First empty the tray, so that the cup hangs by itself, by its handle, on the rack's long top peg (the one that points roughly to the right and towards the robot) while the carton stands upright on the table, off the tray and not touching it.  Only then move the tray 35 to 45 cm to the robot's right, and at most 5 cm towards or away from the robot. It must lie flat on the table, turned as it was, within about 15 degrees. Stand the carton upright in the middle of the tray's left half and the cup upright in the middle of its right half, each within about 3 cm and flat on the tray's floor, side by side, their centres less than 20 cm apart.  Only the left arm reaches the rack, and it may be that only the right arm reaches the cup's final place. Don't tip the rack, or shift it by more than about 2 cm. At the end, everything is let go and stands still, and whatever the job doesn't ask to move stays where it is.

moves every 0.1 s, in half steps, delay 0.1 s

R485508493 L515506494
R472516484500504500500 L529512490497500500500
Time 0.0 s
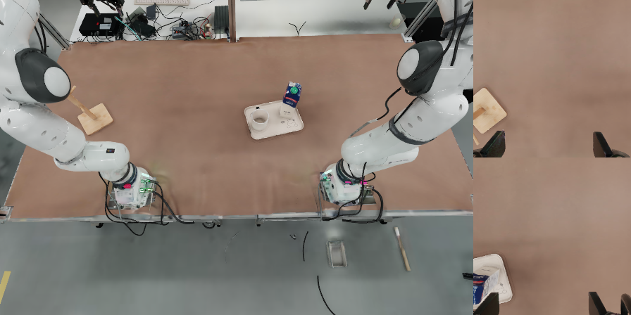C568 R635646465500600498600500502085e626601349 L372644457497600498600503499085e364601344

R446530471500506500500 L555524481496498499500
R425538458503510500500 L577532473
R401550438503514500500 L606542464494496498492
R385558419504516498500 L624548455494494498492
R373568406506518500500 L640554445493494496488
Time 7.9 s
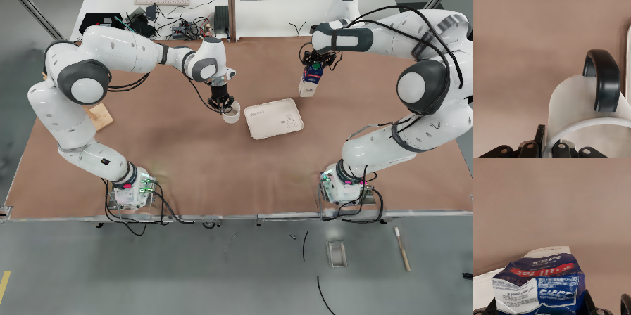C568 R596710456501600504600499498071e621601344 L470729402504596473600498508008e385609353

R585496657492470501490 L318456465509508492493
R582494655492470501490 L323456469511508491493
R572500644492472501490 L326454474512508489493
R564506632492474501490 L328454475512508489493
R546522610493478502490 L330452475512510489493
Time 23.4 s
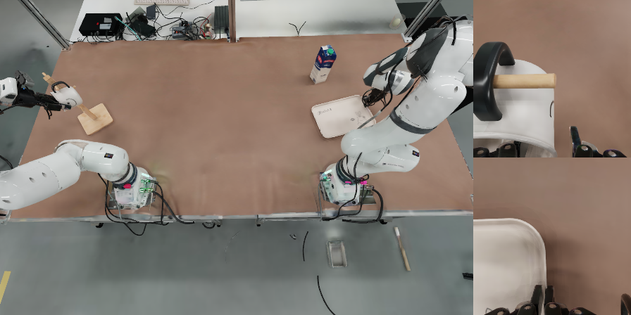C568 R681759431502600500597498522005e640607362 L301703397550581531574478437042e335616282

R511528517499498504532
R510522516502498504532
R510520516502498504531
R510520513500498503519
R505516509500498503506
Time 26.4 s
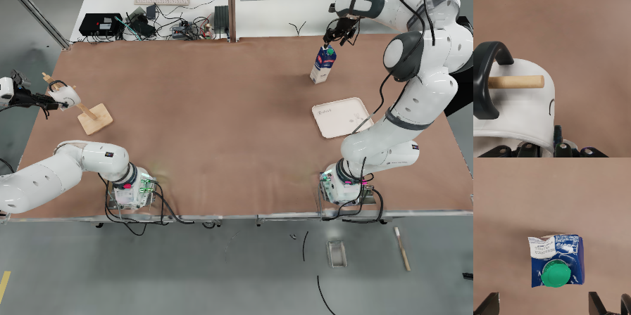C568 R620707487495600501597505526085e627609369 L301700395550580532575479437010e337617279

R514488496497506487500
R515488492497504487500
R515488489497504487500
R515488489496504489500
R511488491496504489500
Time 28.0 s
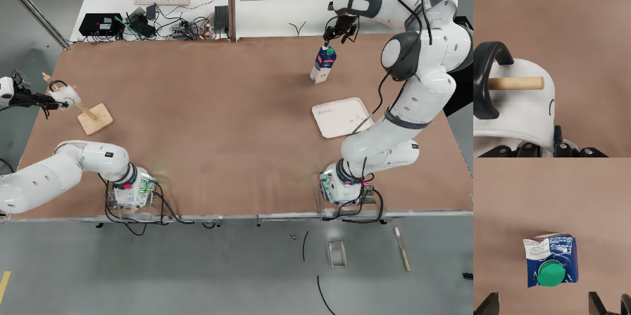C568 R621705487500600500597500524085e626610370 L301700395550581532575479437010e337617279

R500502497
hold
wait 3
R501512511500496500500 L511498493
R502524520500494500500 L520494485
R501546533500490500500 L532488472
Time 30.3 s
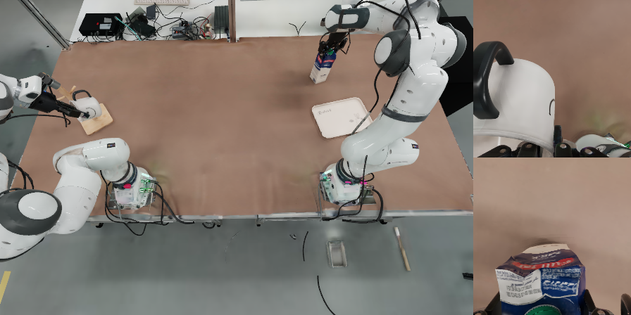C568 R622726491500600500595500530071e626616379 L344690375542590514580470448010e367631260

R501510508500500500460 L686516546484470500490
R501510508500500500460 L686516549484472500490
R501494508 L686516546484472500490
R501478508 L685516544482472500490
R502450504 L682518541478470498490
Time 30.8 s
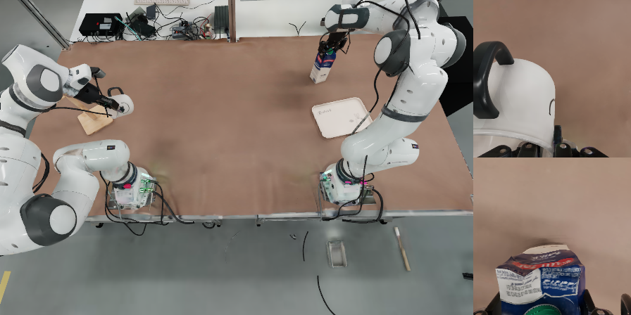C568 R622726492500600501595500530071e626616378 L382693383536593507589467469010e368629261

R503422497 L680520541476470498490
R503410471 L678522543473470495490
R503404447 L680520544470468496490e518392612
R505418407497502500490 L681520545467468496490e531390631
R505436376 L684522545465468494490
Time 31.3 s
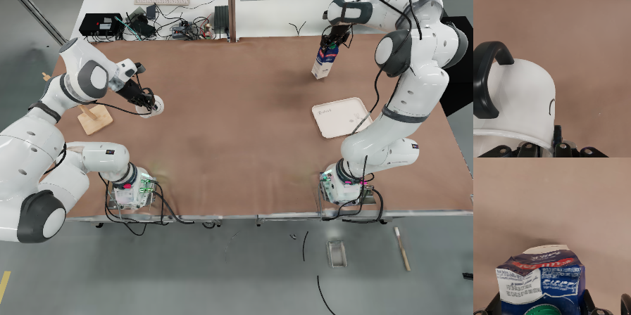C568 R622716492501600502595499530071e626613374 L412696387534594500593466490010e366620271

R507454336496506502490 L684522545465466494490
R509466309496506502490 L685522544464466493490
R509472293499508504490 L687524542464464493490
R508474285502508504490 L685524544464462493490
R507474281503508505490 L684526548462462492490
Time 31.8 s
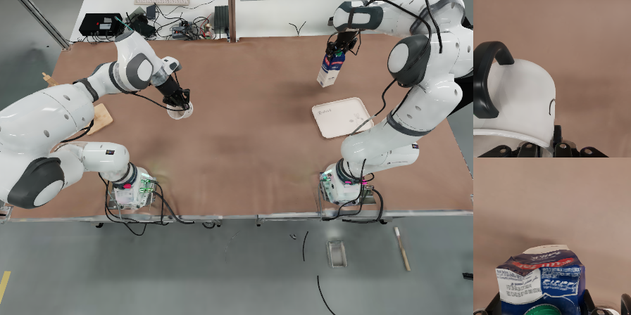C568 R625712464503600498596497529071e625603352 L451702389533593486594470517010e373605299

R505474280505508507490 L683526549462460492490
R504476284505508507490 L682528551461460491490
R504478290506508508490 L681532552461460493491
R503484309506508508490 L676536554460460495491
R502490324506508508490 L679536554458460494491
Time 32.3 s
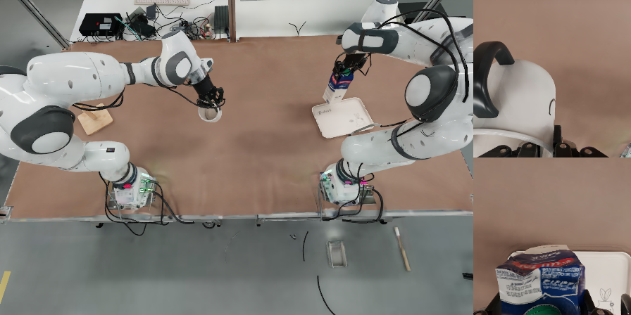C568 R628710434503600498597498526071e624599325 L481707392536590477588475541010e379602329

R499504352505506507490 L682540554457460492491
R495518376505506507490 L686546549457460492491
R492526410502504507490 L688556543455460494491
R492532438502504507490 L688562540459460497491
R492522462504504508490 L678566540462464499491
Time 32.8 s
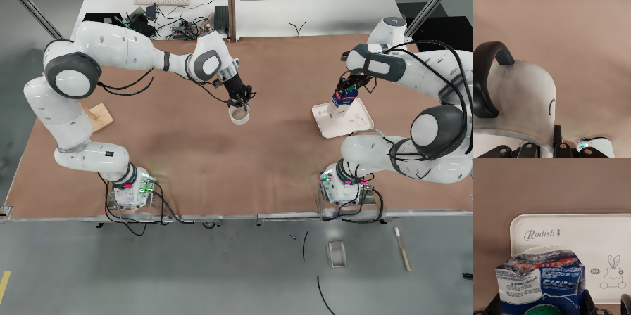C568 R629714416503600498597497525071e623602306 L515713396545582464574487566010e386616366

R492510475504504508490 L670566543466466500491
R491500479505504507490 L647572545473470501491
R491496482505504507490 L629580546480474502491
R490496481505504507490 L599584544487482500491
R490496481503504505490 L576582543492486501491
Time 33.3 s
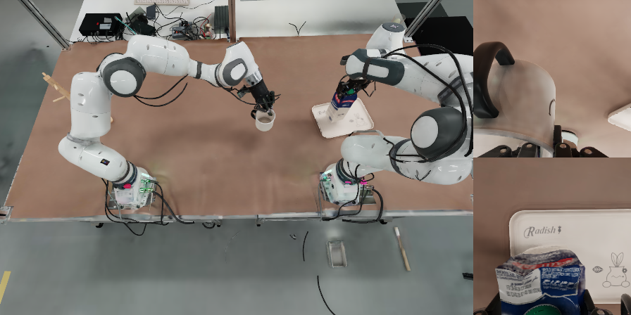C568 R629716415502600499597498524071e622602304 L543727397551575458563501578010e404637379

R494494482503502505490 L552568541496490499491
R499492486 L535554540500492500491
R501492490 L517532535
R502494494 L507514532
L500504528
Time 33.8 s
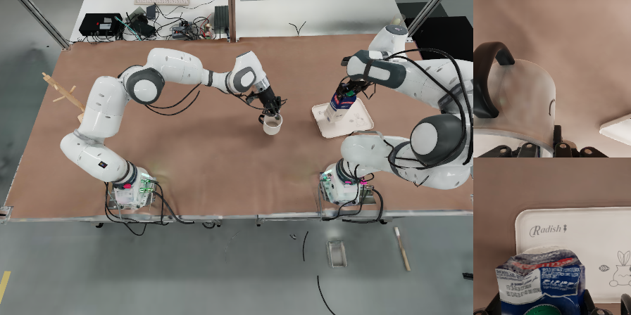C568 R628715413500600501597500523071e622604301 L550736399552574457561502579010e412649381

L497500526
L495504525
L494506523
L493506520
L495504512
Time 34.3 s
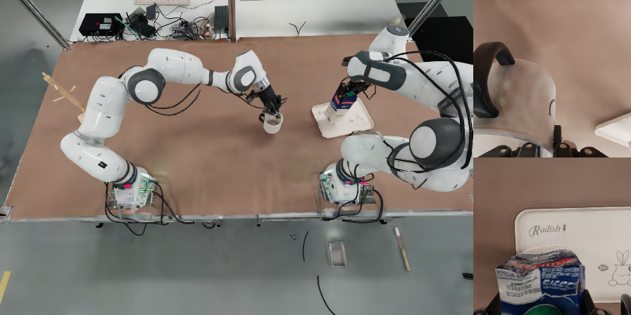C568 R628715412500600501597500523071e622604300 L550736402552575459560502580010e413649381

L498502506
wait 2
R500502503
R500502506
R500502506
R500516506 L500518500499502502491
R500530506 L500536500
R500548506 L501558498
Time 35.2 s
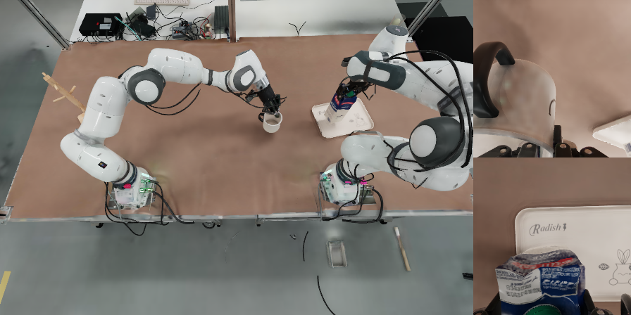C568 R628716412500600499597500523071e622603302 L549738403552575459560502580010e413650381

R500562506 L504572498497504503491
R500562506 L507570498
R500556503 L510560501
R499536502 L510536501
R499520502 L509516502501504496491
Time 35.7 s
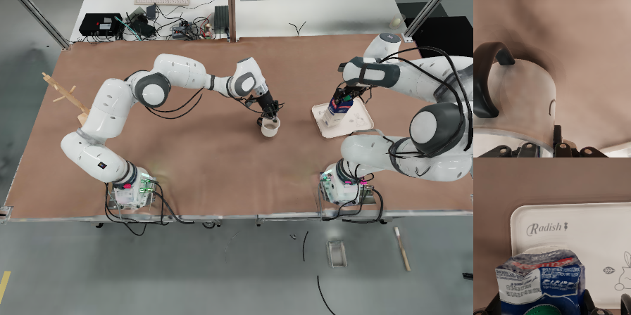C568 R628725412500600498597501523071e622601308 L549750402550576458560506580010e415656382

R499510502 L507502504503504497491
R499506502506500500490 L504500501503504497491
R499506502506500500514 L504502498503506497533
R499506502506500500514 L504504498503506497533
R500506500506500500514 L503504500503504497533
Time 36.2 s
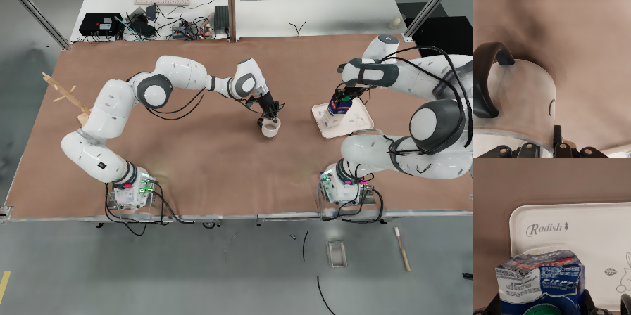C568 R628726413499600499597501523076e622601309 L550750402550576458560505580019e416657382

R501506496504500498509 L501504498501502498523
R500484494 L498504499500502500512
R500462497
R501428498 L495486503
R500400497 L489466507
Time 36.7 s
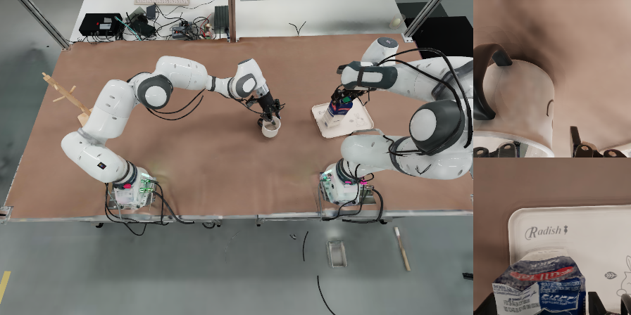C568 R628726413500600501597500523085e622602307 L550750403550576458561503579042e416657381

R490382494498498499500 L480436515
R481378492 L469408518
R455402485498492499500 L440384515
R430426481498490499500 L416368510
R393456475497484500500 L377376488493498502500
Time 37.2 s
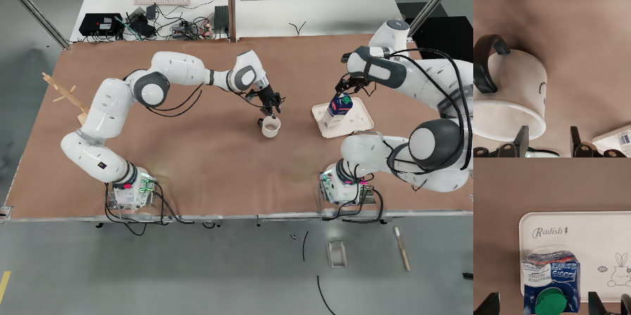C568 R624709414500600501596499527085e622604299 L548737408551576459562501579042e411649381

R370474472497480500500 L344390468495498503500
R347486468497476500500 L312408450495500503500
R335492466497470500500 L293420441498500506500
R340498470497466500490 L283428438499498507500
R349502475497462500490 L280432435501498508500
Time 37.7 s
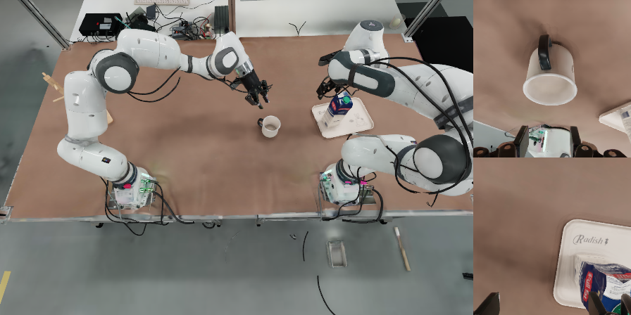C568 R597709408500600501589499545085e624605297 L524716406552573456562502578042e393627375

R371508486497462500483 L280436435501496508500
R387514494496464502492 L283440438502496510500
R411516501494468500488 L295448443505494509500
R426514504493474502495 L308454449505492509500
R432514503493474502489 L336464456505492509500
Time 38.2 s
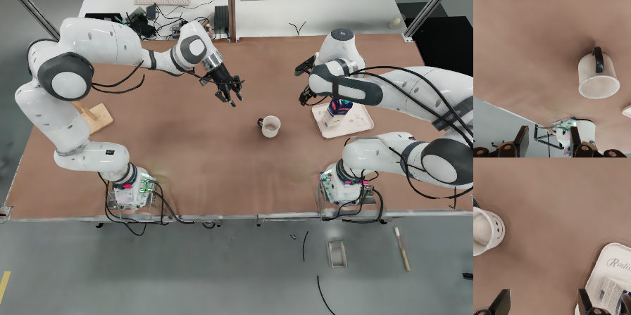C568 R578712405501600503577497564063e625604300 L491701398551572454564503577042e378606354

R431516502493474502494 L358474461505492509500
R415530499493468502486 L388484471505490507500
R400542494494464500491 L414492478502490504500
R391564492494466500487 L440502484500490503500
R387580491493470502494 L459508489500492503500
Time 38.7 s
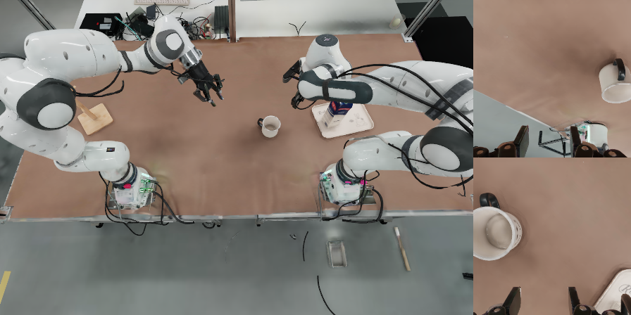C568 R566718405500600504563497578048e623601310 L474695393549575456564503577042e375600333

R403584494492480501494 L471512491500492500500
R419582497492486501500 L477512494500492500500
R438566503493492499500 L477512494498492499500
R451550506494496498500 L475512495499492502500
R466528506 L477510496499492502500
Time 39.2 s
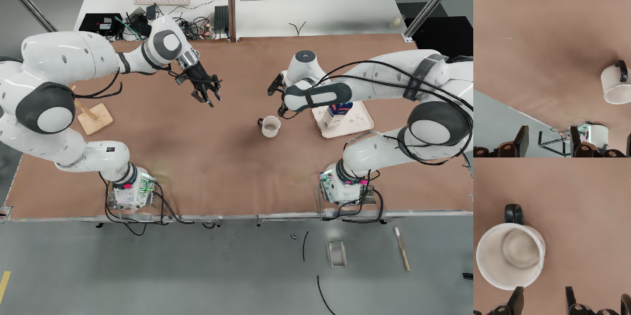C568 R553733402498600500555501584042e617599324 L473696393550575456563504577042e375600330

R475510508 L483506496
R484500507 L491500495
R488496508 L498498496
R489496507
R489496507
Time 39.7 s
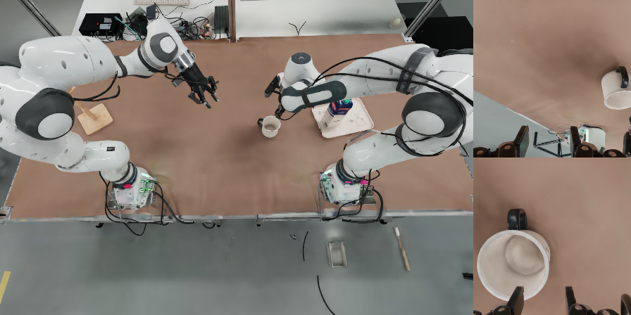C568 R552734403498600500555501584042e615599329 L470696392550576458561504579042e376600327

R489498504 L504500501
R493500499 L504502501
L504502501
L504502501
R504500501 L504502501
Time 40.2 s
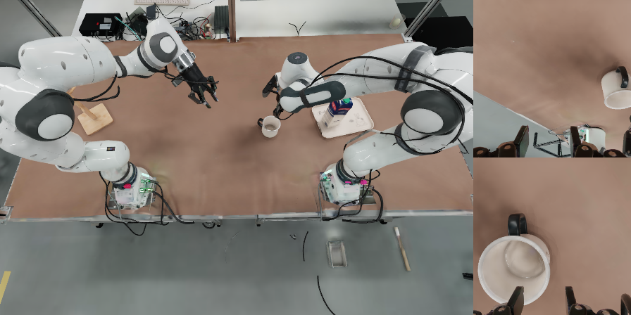C568 R550734403500600500555500584042e615599330 L470696392550576458561504579042e376600327

R504498501 L504502501
L504502501
L504502501
L504500501
L503500503
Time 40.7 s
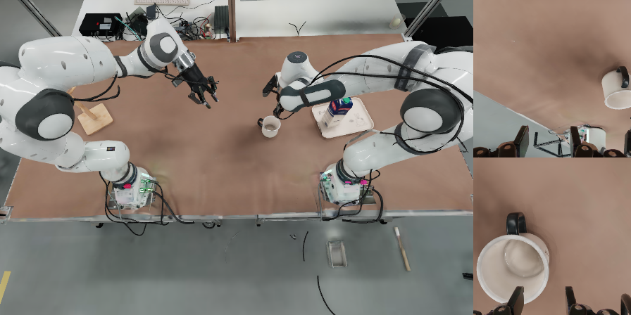C568 R550734403500600499555500584042e615599330 L470696392550575458561504579042e376600327

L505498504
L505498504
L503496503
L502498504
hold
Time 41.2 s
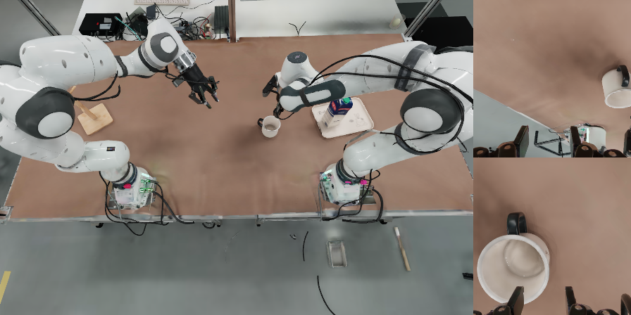C568 R550734403500600499555500584042e615599331 L471696392551575457561504579042e376600328

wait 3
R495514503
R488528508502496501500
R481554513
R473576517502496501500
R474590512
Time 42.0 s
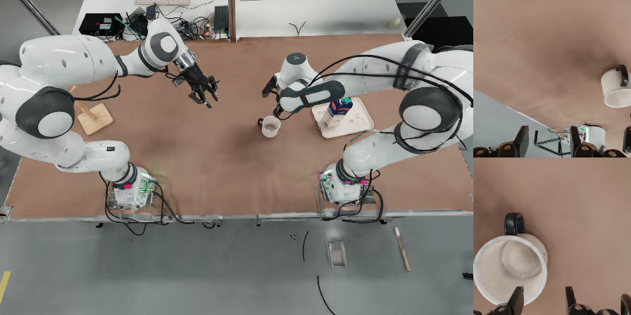C568 R550737405501600501553498585042e613600334 L471696392551575457561504579042e376600328

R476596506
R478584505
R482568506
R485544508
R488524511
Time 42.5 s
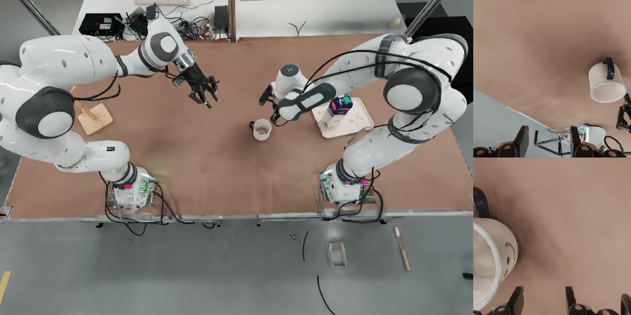C568 R548751404502600500552499585042e609602346 L471696392551575457561504579042e376600328

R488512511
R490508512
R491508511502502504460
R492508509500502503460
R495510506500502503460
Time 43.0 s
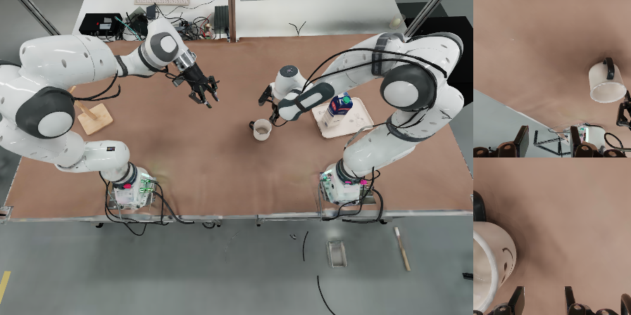C568 R548751405501600500552499585025e609603348 L471696392551575457561504579042e376600328

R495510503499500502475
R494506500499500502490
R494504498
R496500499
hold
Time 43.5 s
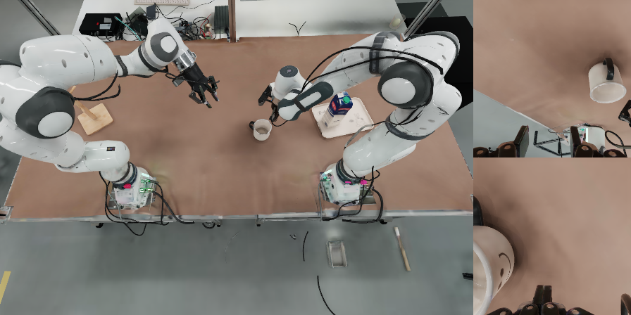C568 R547753406500600500553500585001e608604350 L471696392550575457561504579042e376600328

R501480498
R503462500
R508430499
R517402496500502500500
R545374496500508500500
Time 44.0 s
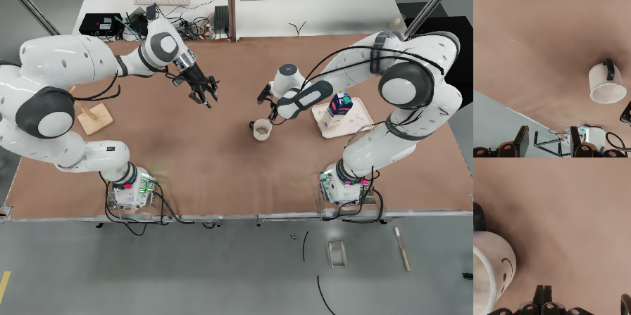C568 R546749407499600500553501585001e610603346 L471696392550575457561504579042e376600328

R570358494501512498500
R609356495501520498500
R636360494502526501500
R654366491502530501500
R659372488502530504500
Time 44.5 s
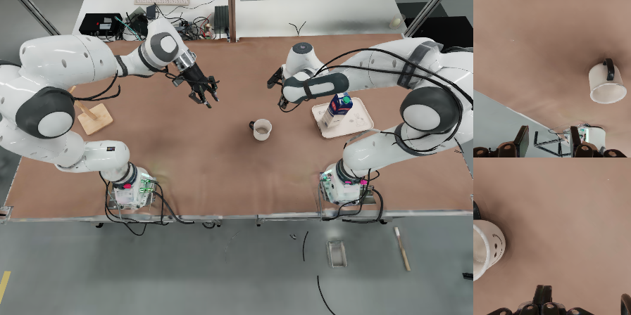C568 R562725412503600500565498576001e617600325 L471696392550575457561504579042e376600328

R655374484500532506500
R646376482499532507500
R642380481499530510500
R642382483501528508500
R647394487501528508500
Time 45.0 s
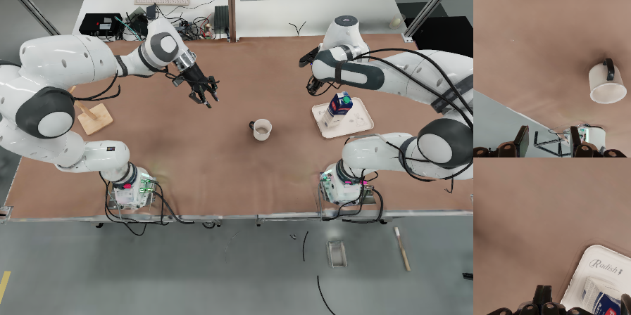C568 R592704414503600500581498559001e624602305 L471696392550575457561504579042e376600328

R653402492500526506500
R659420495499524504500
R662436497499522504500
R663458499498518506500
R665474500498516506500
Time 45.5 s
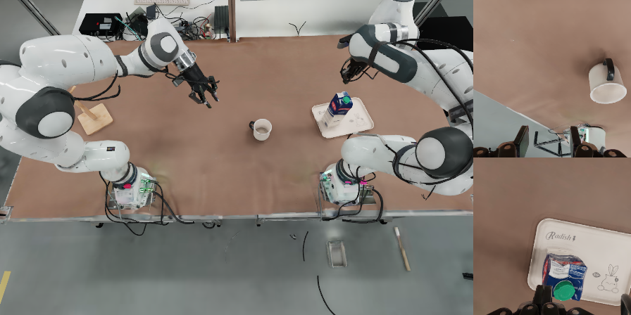C568 R625690417503600501591497541001e624605297 L471696392550575457561504579042e376600328

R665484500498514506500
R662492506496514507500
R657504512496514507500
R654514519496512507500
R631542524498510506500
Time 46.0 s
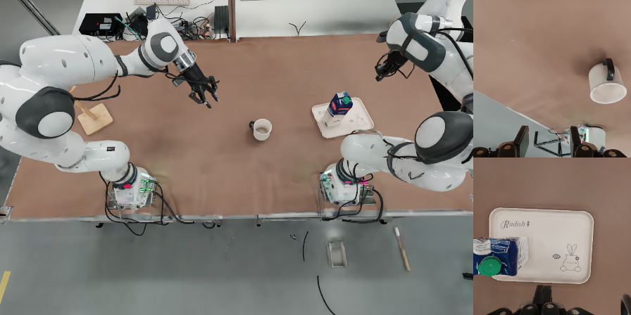C568 R659689417502600501596498527001e625603302 L471696392550575457561504579042e376600328

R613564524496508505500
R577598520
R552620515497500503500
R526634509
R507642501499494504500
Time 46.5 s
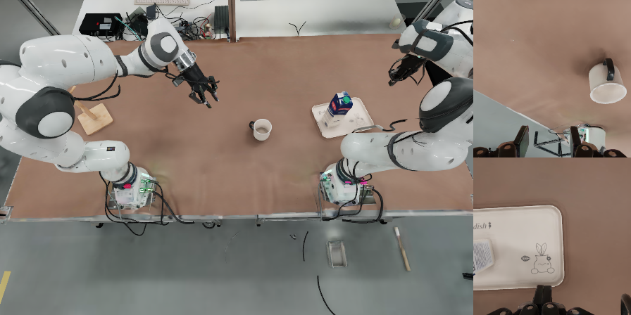C568 R676706421502600500598498520001e628600317 L471696392550575457561504579042e376600328

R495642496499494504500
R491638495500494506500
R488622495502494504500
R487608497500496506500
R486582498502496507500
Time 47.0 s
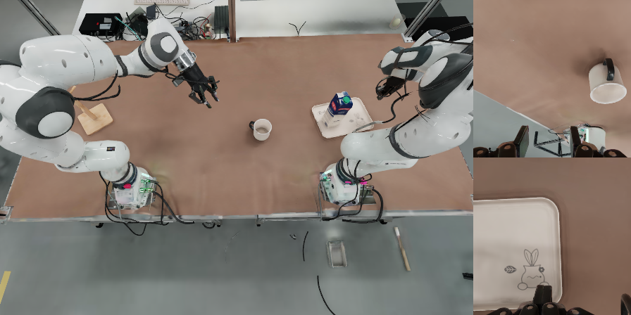C568 R678731420503600499598497521001e632599331 L471696392550575457561504579042e376600328

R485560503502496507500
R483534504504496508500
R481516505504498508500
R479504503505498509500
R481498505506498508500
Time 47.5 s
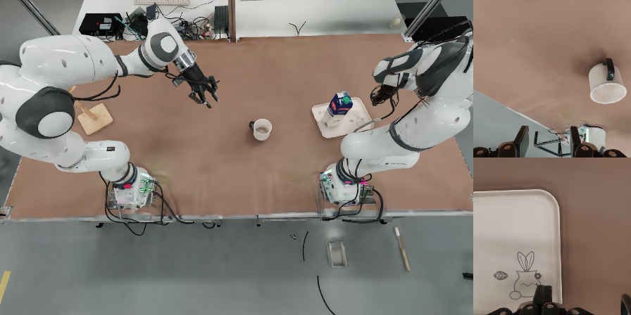C568 R678739420504600498598497522001e634600339 L471696392550575457561504579042e376600328

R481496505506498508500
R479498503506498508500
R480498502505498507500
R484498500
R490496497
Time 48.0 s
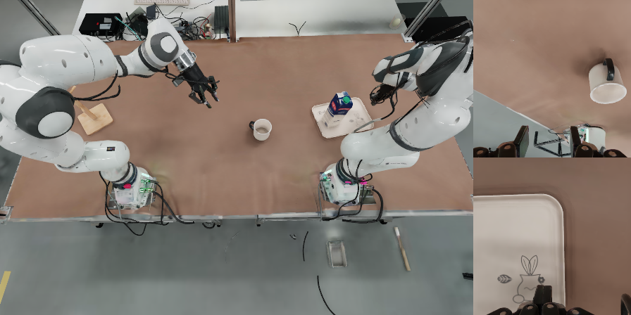C568 R677740421501600500597499523001e634600339 L471696392550575457561504579042e376600328

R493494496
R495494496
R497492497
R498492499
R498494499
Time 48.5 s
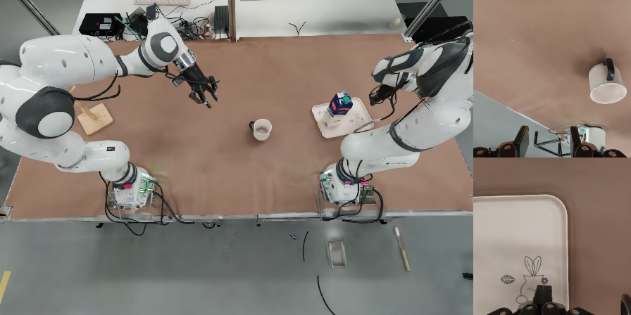C568 R676739421500600500597500523001e634600338 L471696392550575457561504579042e376600328

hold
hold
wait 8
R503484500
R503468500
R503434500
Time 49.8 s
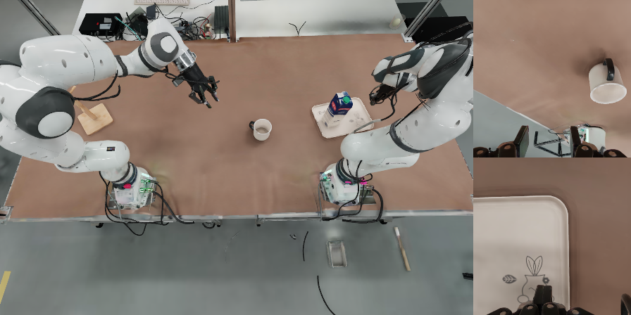C568 R676738420500600501597500523001e633599335 L471696392550575457561504579042e376600328

R504406501
R504378501
R507364498
R507360495
R509362492498502493500
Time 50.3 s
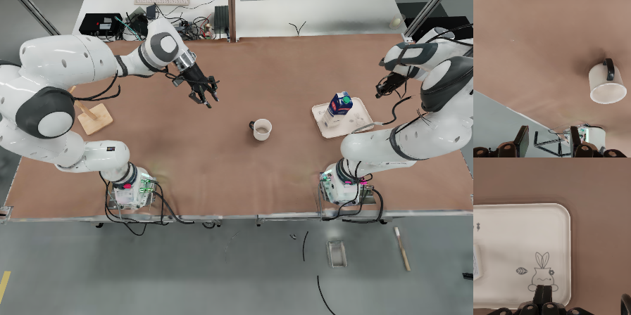C568 R674717421496600501597503524001e631599322 L471696392550575457561504579042e376600328

R496382489496500492514
R483400489496498492500
R455434485496494489511
R429458482496490489500
R396480475498484490509
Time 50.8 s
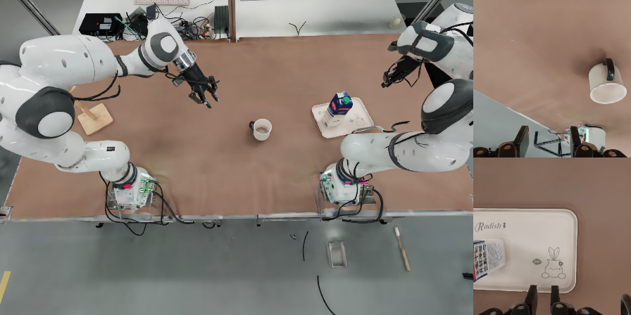C568 R667701420496600501596503529013e628601311 L471696392550575457561504579042e376600328

R368492470498478490512
R346498465499476492521
R332498463501474493511
R329496464503476497515
R331494465504476498506
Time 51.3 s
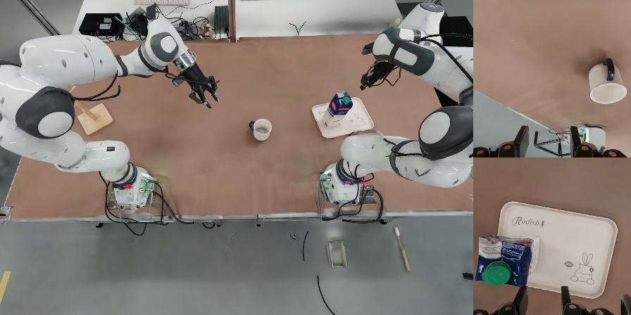C568 R638701416499600499589501546035e627604301 L471696392550575457561504579042e376600328

R350494468503478500507
R367496472501482498500
R396496478501486498500
R415496483501490498500
R432496487501494498500
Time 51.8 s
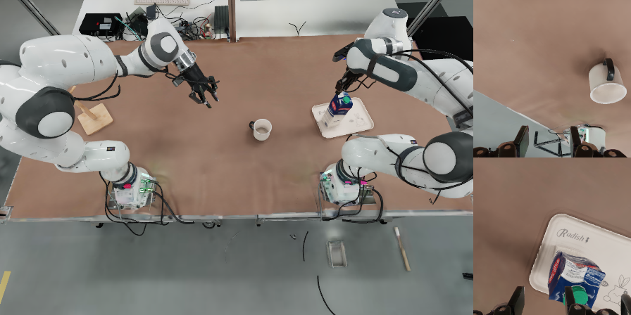C568 R613701411500600500580500559041e629606295 L471696392550575457561504579042e376600328

R442496488500496500500
R431496486500494500500
R418496486500492500500
R390496481501488498500
R371494480501484498500
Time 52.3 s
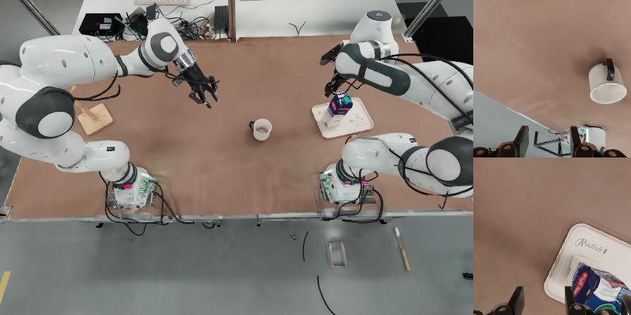C568 R600701408500600499575501566041e630606295 L471696392550575457561504579042e376600328

R345494479501482498500
R328494484503480500500
R316496489500478500500
R309502491499478502500
R315510496497480500500
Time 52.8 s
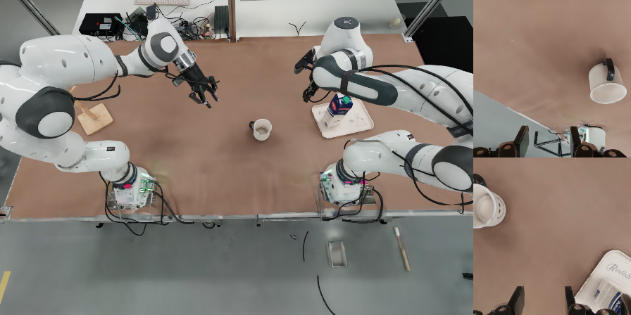C568 R571699400500600502563498577041e630605298 L471696392550575457561504579042e376600328

R321518499494482500500
R347538502494486500500
R367556503493490502500
R401586509493494502500
R427608509
